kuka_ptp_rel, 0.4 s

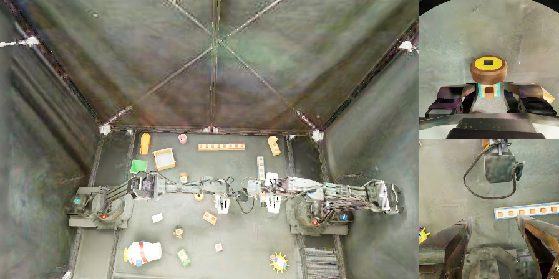R joints -6 -32 33 0 71 -4, 22 -210 221, 3 29 -96, 100 -4 2, 51. L joints 5 41 -23 -1 73 4, 43 -45 29, -1 3 -100, -100 -1 1, 31. Camera -219 11 1244, 44 0 -90, 3 -100 2

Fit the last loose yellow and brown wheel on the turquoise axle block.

R: GRIP(52.2)
L: PTP_REL {A1 0.19, A2 -7.99, A3 9.90, A4 -8.94, A5 -11.64, A6 5.30}
L: GRIP(0.0)
